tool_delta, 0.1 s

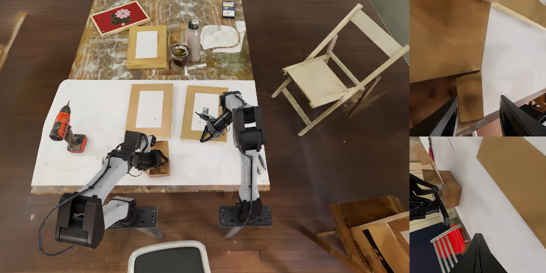R 6 934 480, -70 58 -42, 49 82 31, 0. L -169 927 373, 51 81 28, 85 -53 1, 47. Camera 1002, 1 88 47, 100 -2 0

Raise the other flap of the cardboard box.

L491491521502496496501
